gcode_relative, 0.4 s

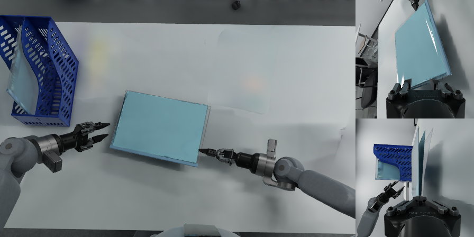R 347 -25 76, 24 96 -14, 0 -15 -99, 2. L 397 294 115, 43 -69 -58, -64 22 -74, 42. Camera 94 48 1249, 30 1 -96, 3 -100 0

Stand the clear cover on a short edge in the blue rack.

T1 G91 G1 X-0.1 Y-0.6 Z7.0 A1.1 B-0.1 C0.2 S0.0
T2 G91 G1 X17.2 Y0.6 Z-5.4 A-6.4 B-15.1 C0.1 S43.0
